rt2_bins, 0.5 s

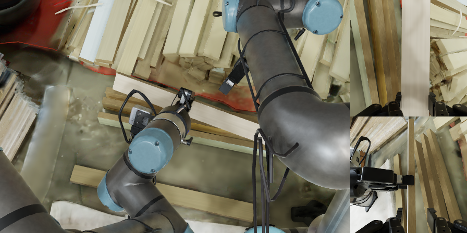R 389 -235 186, -32 67 -67, 57 -43 -70, 42. L 384 -138 136, 54 -41 -73, 58 -44 68, 43. Camera -106 28 1263, 39 -11 -92, -27 -96 0

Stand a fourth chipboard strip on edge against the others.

0 128 128 128 128 128 128 134 127 128 128 129 130 129 247
